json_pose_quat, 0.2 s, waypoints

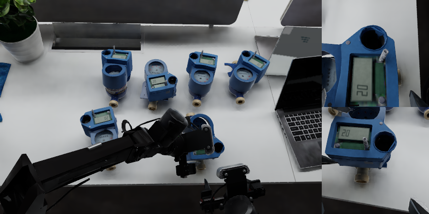R 202 -193 127, 79 19 -58, 23 -97 -1, 88. L 293 -122 129, 23 -66 -71, -97 -12 -21, 87. Camera -1 0 871, 50 -2 -87, 3 -100 4
{"right": {"position": [0.202, -0.193, 0.127], "rotation": [0.055, -0.884, -0.101, -0.454], "gripper": 0.088}, "left": {"position": [0.293, -0.122, 0.129], "rotation": [0.169, 0.666, -0.643, 0.339], "gripper": 0.087}}

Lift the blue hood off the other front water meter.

{"right": {"rotation": [0.051, -0.886, -0.099, -0.450]}, "left": {"position": [0.297, -0.128, 0.118], "rotation": [0.170, 0.664, -0.641, 0.344], "gripper": 0.088}}
